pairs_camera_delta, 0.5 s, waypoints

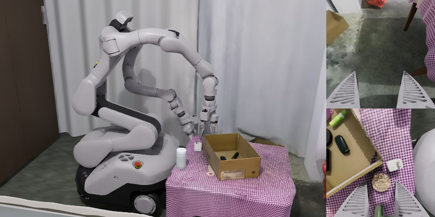R 254 173 1915, 0 94 35, -92 -14 38, 73. L 245 248 2300, 49 85 19, -25 35 -90, 119. Base. Camera 878, 0 -94 -34

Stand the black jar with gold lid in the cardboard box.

R: position x=+0 y=+19 z=+7 grip=+2 | L: position x=+0 y=+0 z=+0
